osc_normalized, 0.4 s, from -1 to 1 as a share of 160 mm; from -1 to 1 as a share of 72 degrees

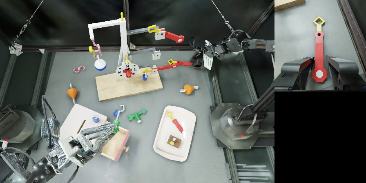R 328 -327 17, 11 56 -82, 98 -19 0, 25. L -90 23 371, 62 -79 0, 0 0 -100, 16. Camera -196 -27 821, 42 -2 -91, -2 -100 1

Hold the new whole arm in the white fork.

[0.003, -0.002, 0.071, 0.001, -0.003, 0.001, 0.87, 0.000, 0.000, 0.000, 0.000, 0.000, 0.000, 0.96]
